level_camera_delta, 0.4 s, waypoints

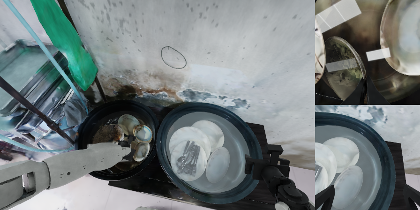R 403 624 184, 21 62 76, 98 -17 -13, 89. L -188 941 298, -8 98 18, 94 14 -33, 4. Base. Head 8 55. Camera 1723, 0 82 58, 100 0 0

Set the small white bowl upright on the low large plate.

R500500500 L498505503500500500496 B500500500
